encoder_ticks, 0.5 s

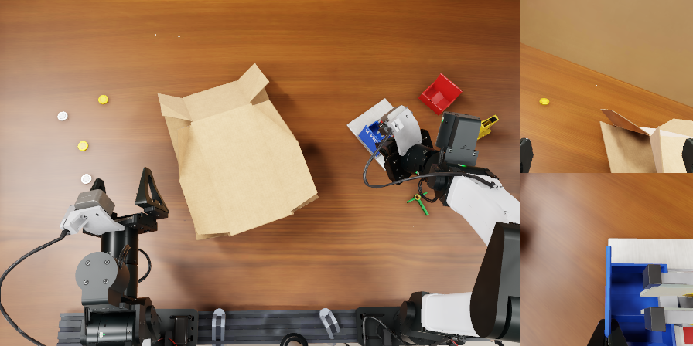R joints -10 90 38 -4 -31 -36, 350 -219 56, 55 43 -72, 59 -81 -3, 3. L joints 4 1 2 -5 -1 -20, 242 263 185, 100 6 -7, 8 -94 34, 92. Camera 29 37 896, 30 -1 -95, -1 -100 0
1939,3075,2481,2003,1699,1634,3,2090,2058,2073,1993,2038,1818,92

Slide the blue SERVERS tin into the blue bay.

1933,3082,2485,1990,1720,1624,0,2090,2058,2073,1993,2038,1818,92
